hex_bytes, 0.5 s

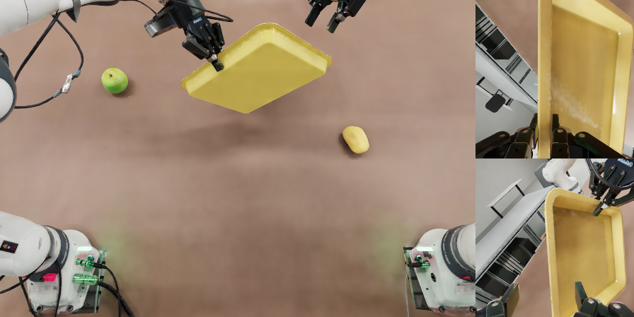R 171 635 558, -50 49 -71, -52 49 70, 64. L -54 695 504, 53 54 -66, 45 48 75, 14. Camera 1029, -2 94 35, 100 2 0

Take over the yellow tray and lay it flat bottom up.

8058008018018097FB3D28048027FC800800800FF6
